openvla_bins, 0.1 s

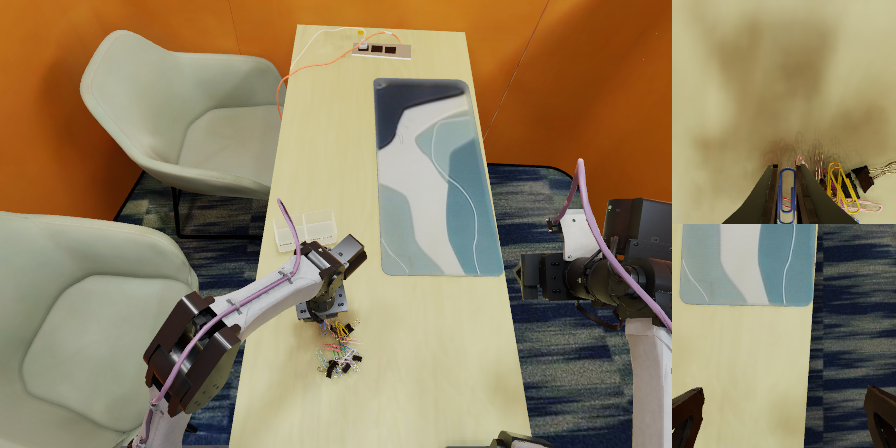R 346 79 654, -1 4 100, 100 -2 1, 90. L -33 195 876, -2 51 86, 98 -15 11, 9. Camera 899, 1 -50 -87

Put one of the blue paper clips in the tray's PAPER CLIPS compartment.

128 128 128 128 128 128 255 127 119 124 132 133 134 7
